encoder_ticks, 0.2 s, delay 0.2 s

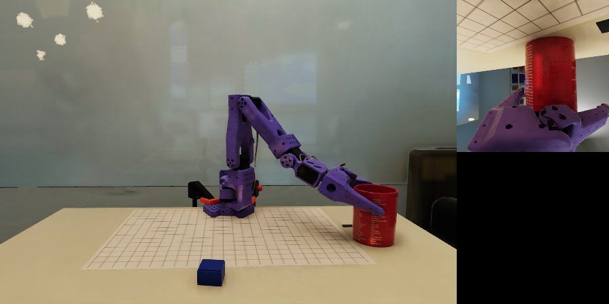R joints -59 -1 51 -25 92, 143 250 64, 46 78 -43, -86 52 2, 96. Camera 657 56 213, -99 -8 -12, -8 100 0
1375,2034,2624,1767,3095,96

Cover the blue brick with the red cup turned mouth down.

1379,2458,2604,1117,3097,96
